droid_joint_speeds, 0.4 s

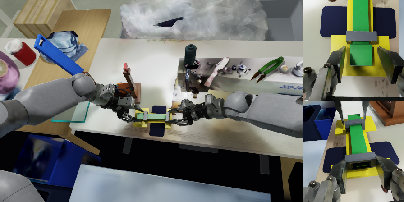R joints -152 -59 81 82 77 17 -28, 481 89 47, 3 88 -47, 100 -3 0, 42. L joints 124 52 -50 -83 -72 -18 47, 482 208 51, -2 -57 -82, -100 2 1, 47. Camera 154 -2 870, 44 18 -88, 8 -98 -16

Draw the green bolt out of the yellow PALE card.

[0.00, 0.00, 0.00, 0.00, 0.00, 0.00, 0.00, 1.00, 0.02, 0.01, 0.00, 0.00, -0.01, 0.01, -0.02, 0.46]
